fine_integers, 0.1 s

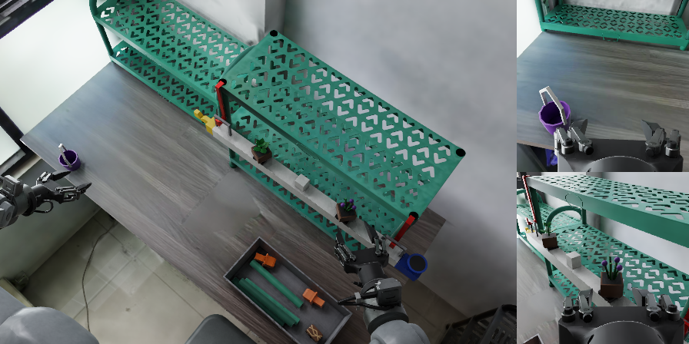R 550 7 329, 62 63 -46, 74 -67 7, 61. L 285 710 99, 76 6 -65, 14 -99 7, 79. Camera 155 -40 1320, 34 27 -90, 62 -79 0
54975,732,32945,-21859,-10170,-13693,6058,28527,70967,9854,28427,2464,13129,7929

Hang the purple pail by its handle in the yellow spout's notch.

54976,725,32940,-21848,-10174,-13706,6114,28338,74354,8692,28838,2859,12903,8012
